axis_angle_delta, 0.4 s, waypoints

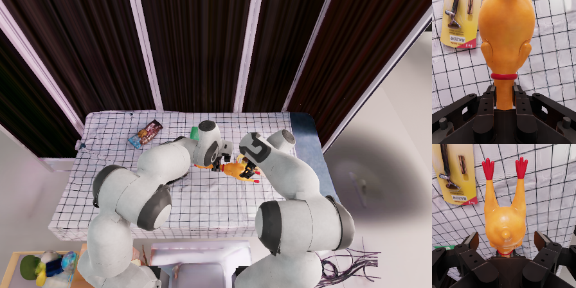R 476 -206 170, 7 42 -90, -98 21 2, 85. L 501 -89 129, -3 -17 -99, -99 17 0, 21. Camera -90 -43 1237, 55 -3 -84, -1 -100 3

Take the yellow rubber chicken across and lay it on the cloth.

right position: 0.4 1.7 -4.4; rotation: 0.01 -0.68 0.73 1.5
left position: -0.2 0.1 0.1; rotation: 0.37 -0.86 0.35 0.1; gripper: 0.0
